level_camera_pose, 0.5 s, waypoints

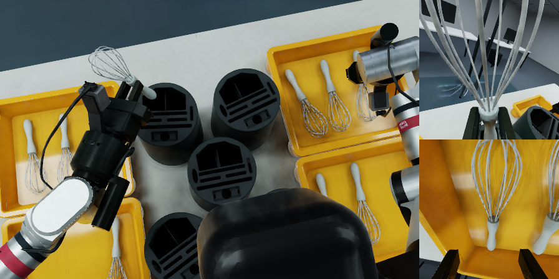R 411 1013 417, 18 94 28, -98 21 -7, 63. L -152 780 297, 33 12 94, 90 -35 -27, 14. Camera 1097, 0 97 23, 100 0 0
R603753354518594528402521493063 L462695324533512594590465473014

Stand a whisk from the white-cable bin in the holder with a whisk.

R603753354518594527402521493063 L467696324543513589590490458000
